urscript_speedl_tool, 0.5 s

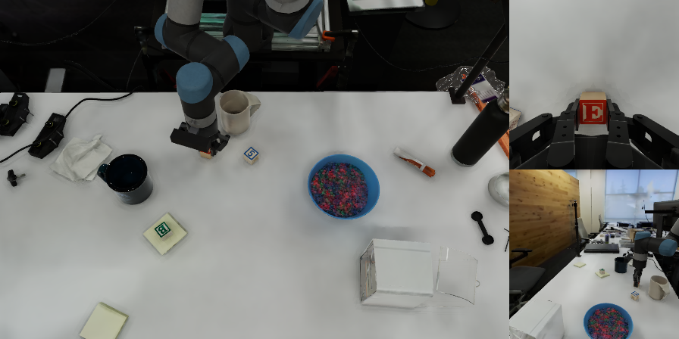R -128 1033 590, 0 100 0, -95 0 32, 28. Camera 1060, 0 89 45, 100 0 0

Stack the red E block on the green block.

speedl(in_tool([0.000, 0.001, -0.049, 0.00, -0.01, 0.00]), a=5)
rq_move(255)
